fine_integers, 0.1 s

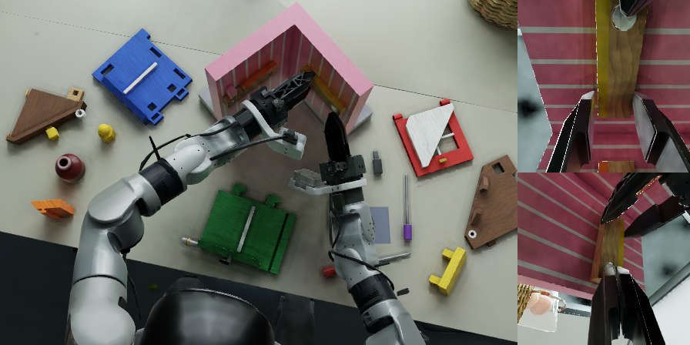R 393 -87 127, 90 38 23, -41 48 78, 0. L 442 -39 133, 75 -67 -2, -2 1 -100, 30. Camera 77 -32 936, 25 5 -97, 20 -98 0
39261,-8690,12727,3678,13795,11122,0,44170,-3865,13284,-7841,17403,-17109,3027

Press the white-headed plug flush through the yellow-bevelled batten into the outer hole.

38379,-7679,12733,3494,13839,11253,0,44163,-3876,13281,-7851,17387,-17098,0
